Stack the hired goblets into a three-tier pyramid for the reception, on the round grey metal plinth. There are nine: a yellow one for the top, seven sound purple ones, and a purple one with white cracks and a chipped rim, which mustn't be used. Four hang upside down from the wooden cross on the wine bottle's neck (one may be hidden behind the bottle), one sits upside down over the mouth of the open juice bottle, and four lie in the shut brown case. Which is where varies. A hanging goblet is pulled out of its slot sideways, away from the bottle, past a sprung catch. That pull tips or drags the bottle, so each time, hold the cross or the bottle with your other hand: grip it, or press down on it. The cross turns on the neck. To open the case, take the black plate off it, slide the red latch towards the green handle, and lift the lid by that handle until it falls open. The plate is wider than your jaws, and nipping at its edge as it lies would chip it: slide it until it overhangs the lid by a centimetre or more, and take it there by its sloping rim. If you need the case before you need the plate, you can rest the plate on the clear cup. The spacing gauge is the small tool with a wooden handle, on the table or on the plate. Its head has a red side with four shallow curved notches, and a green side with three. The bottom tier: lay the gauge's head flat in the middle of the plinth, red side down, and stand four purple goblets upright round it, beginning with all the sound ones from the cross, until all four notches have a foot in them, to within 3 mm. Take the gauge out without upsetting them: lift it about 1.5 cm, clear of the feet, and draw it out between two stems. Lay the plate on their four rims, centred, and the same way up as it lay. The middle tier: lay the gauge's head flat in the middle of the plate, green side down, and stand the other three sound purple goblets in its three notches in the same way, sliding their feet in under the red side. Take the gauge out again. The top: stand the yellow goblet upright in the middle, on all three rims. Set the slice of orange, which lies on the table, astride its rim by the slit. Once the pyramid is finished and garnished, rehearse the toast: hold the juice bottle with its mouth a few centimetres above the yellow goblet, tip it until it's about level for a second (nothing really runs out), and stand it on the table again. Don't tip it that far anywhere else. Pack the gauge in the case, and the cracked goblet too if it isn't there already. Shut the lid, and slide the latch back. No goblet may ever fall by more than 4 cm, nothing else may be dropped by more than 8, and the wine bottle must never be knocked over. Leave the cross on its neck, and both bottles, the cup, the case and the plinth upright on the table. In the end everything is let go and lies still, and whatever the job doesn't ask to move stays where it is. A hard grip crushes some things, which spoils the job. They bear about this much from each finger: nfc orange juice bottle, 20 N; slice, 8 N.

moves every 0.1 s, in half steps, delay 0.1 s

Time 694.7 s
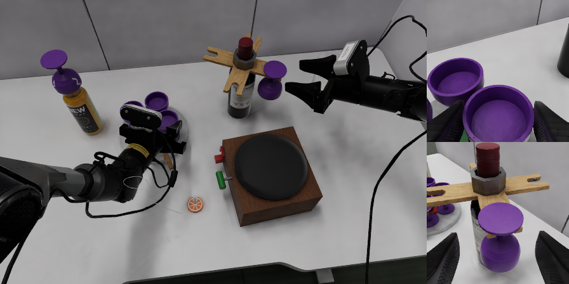C559 R542626365418528551553500585062 L474654357529542586595501467056

L500502500498500500516
L500502500498500500511
hold
hold
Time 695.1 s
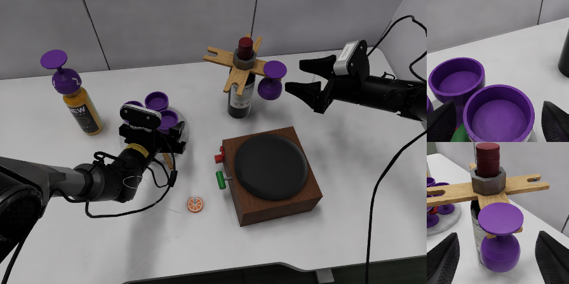C559 R542626365418528551553500585062 L474654357529542586595500468070

hold
hold
hold
L499492488
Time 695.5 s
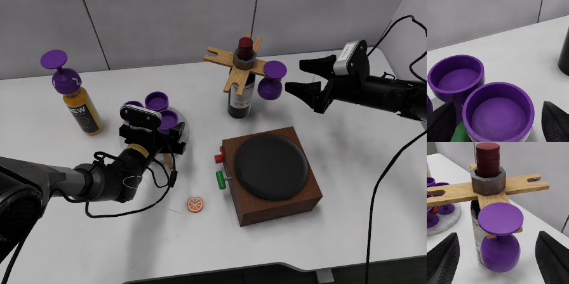C559 R542626365418528551553500585062 L474655357529543585595500468070

L496488476
L491480461
L488466457
L503450470506502497500
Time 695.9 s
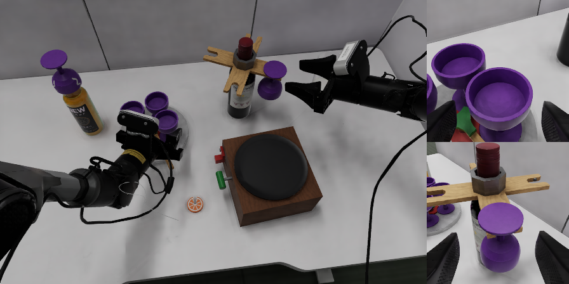C559 R542626365418528551553500585062 L472656352529546584594500467070

L513442485507506495500
L535426509507510495486
L552418525505512494486
L567398540504516496492
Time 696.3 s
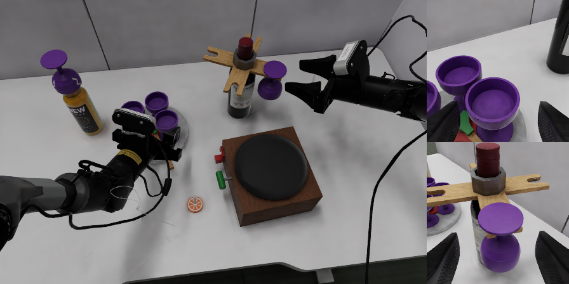C559 R542626365418528551553500585062 L474648351532544584594499465061

L574380549506518501500
L572378553503518506500
L568382552503518510500
L564400550501520514500
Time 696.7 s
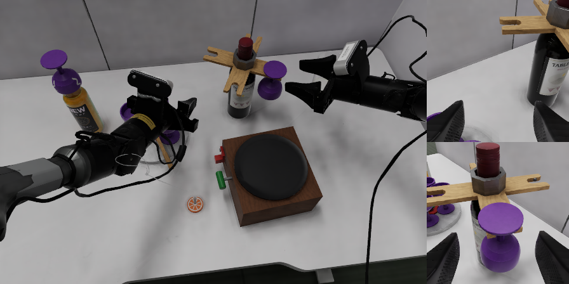C559 R542626365418528551553500585062 L485632359539544581590500457057

L560414550497520516500
L558442545495522516500
L556466541495526516500
L557482533495530510500
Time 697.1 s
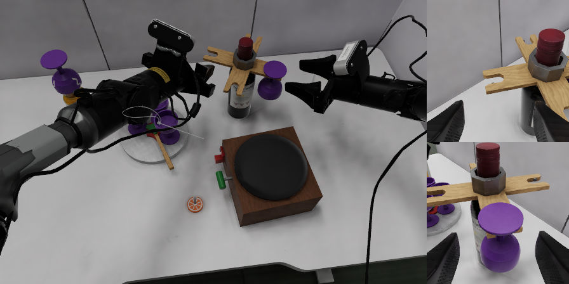C559 R542626365418528551553500585062 L494619368544548576585506447057

L560484528498534502500
L541486518498524498500
L537484509503524494500
L538482505503524490500
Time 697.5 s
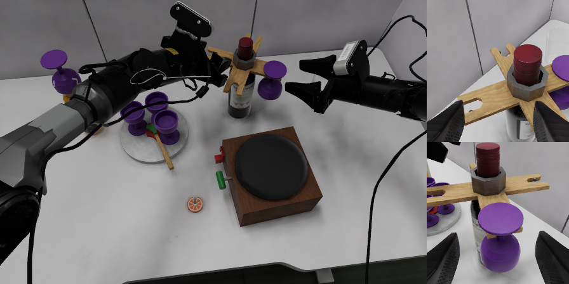C559 R542626365418528551553500585062 L503619372554551567575506434057

L538480505505524490500
L534480501505522486500
L528480499507518487500
L526480496507518487500
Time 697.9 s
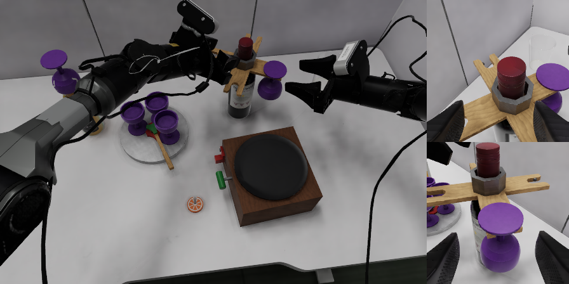C559 R542626365418528551553500585062 L507618373563548561568503427057

L524480496507516487500
L523482494510516483500
L521484492510516479500
L517488491510512483500
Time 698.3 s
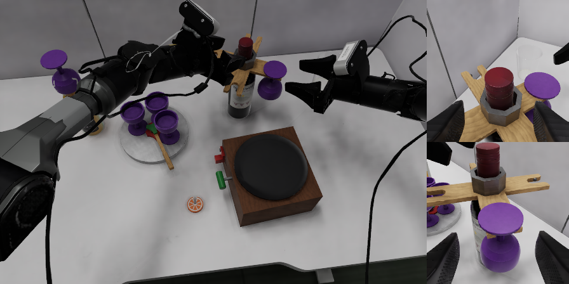C559 R542626365418528551553500585062 L511617372572541556561501421057

L511494493505508488500
L507496495503504494500
L506496497
L507496495
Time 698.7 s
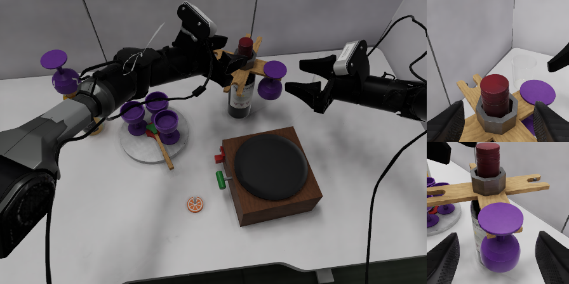C559 R542626365418528551553500585062 L512616372576535555559501419057

L505496494
L504496496
L502496498
L502496498
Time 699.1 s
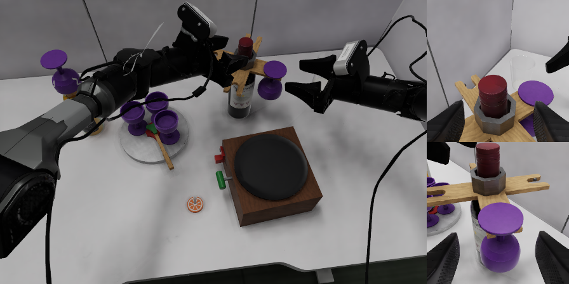C559 R542626365418528551553500585062 L512616372576534555558500419057

hold
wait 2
R485504511 L515504515
R474508520 L528510527
R476508518 L526510526
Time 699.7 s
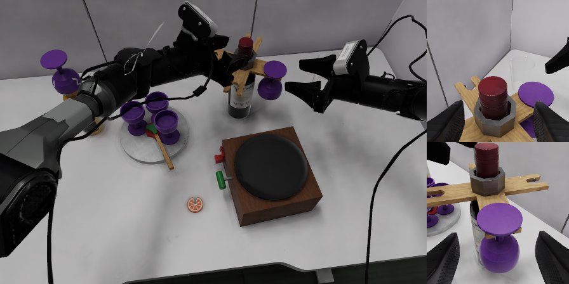C559 R542626366418528551553500585062 L513616372576534555558500419057

R474510518 L528510523
R476510520 L526508522
R478510520 L526506524
R482508516 L520506520
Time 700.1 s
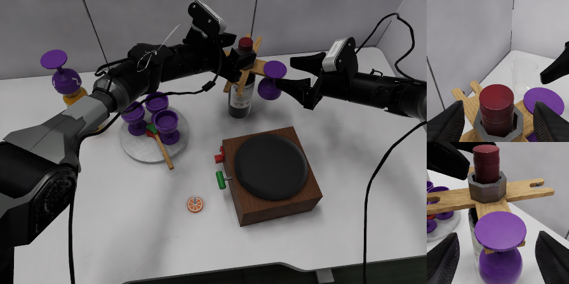C559 R537628369418527550552501585062 L517619377577534554558499418057

R485508515 L513502513
R485508513 L507498507
R485508513 L504494504
R485508513 L504494502
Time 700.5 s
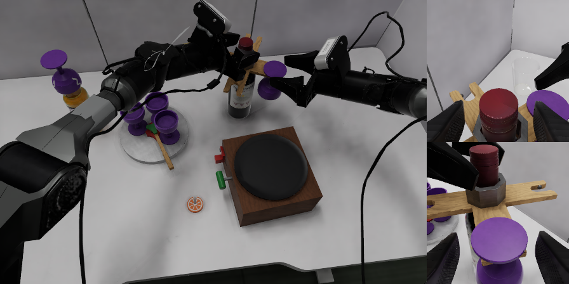C559 R534628371418527550552501585062 L519620378577535554558499418057

R485508513 L504494502
R489508511 L504494502
R493506507 L504496502
R497506506
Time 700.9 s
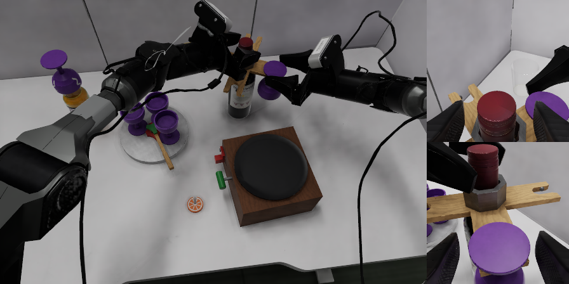C559 R532629372418527550552501585062 L519620378577534554557500418057

R498504504
R498504504
R498504502 L498500502500500500465
L498500500500500500466
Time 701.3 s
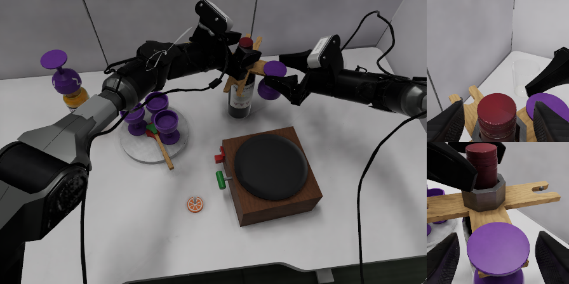C559 R532629372418527550553501585062 L519619378577534554558500418057

L500500500500500500480
L500500500500500500492
L500500500500500500492
L500500500500500500492
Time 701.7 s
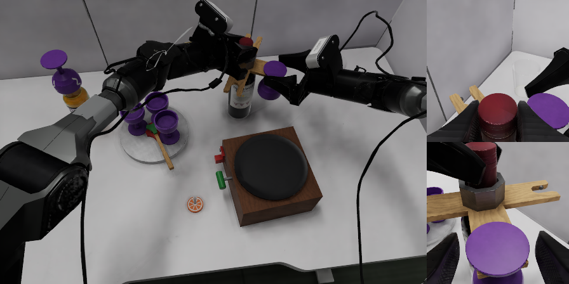C559 R532630373419528551553500585062 L519619379577534554558500418030

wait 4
R500500500500500502477
R500500500500500502477
R500500500500500500488
R500500498500500500490
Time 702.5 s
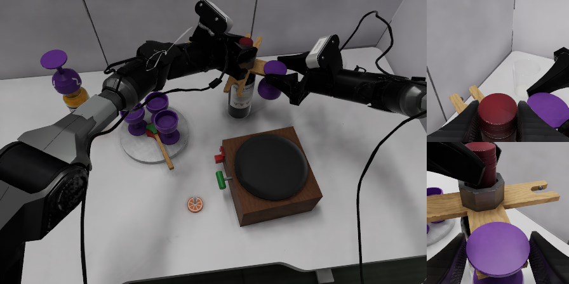C559 R532630373419528551553500585049 L519619379577534554558500418030

R500500500500500502490
R500500500500500500490
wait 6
R509500495 L498500500
R517500491
R523500488
R527500486
R533498487
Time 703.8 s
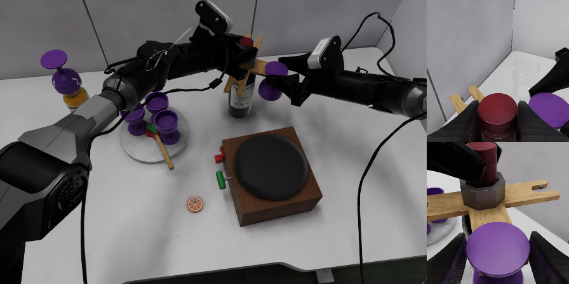C559 R533630372418527551553501585049 L520619378577534554558500418030

R537498487 L496500502
R533498491 L494500503
R533498493 L489500507
R537498495 L485500511
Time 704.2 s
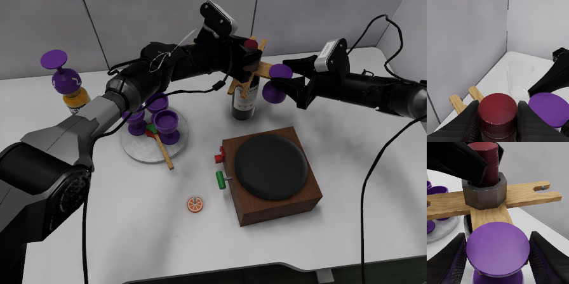C559 R535630370417527550552502585049 L522619377578534553556500417030

R541498494 L485500511
R541498494 L485500511
R535498491 L487500511
R521498490 L491500507
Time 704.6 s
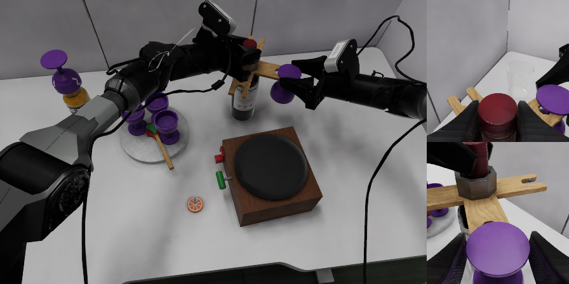C559 R539630370419527551554502584049 L521619377578534553556499417030

R511498489
R505498490 L504500498
R503498492 L504502498
R501498492 L504500498
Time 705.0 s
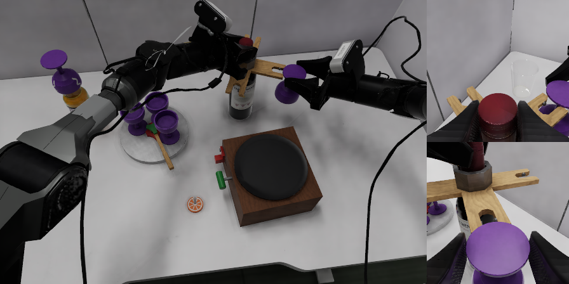C559 R542630370419527552554502584049 L519619378577534554558498418030

R501498492 L504500498
R501498492 L504500498
R500498496 L504500498
R498498498 L504500498
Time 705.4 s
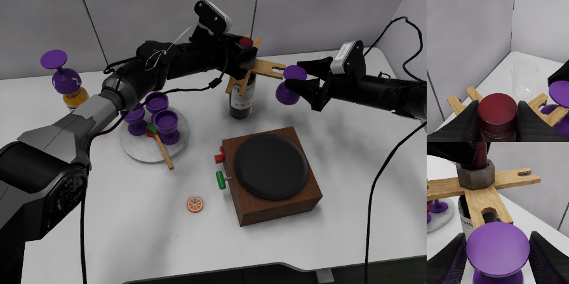C559 R542630369419528551553501585049 L519619378577534554558498418030

hold
hold
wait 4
L500500500500500500526
L500500500500500500526
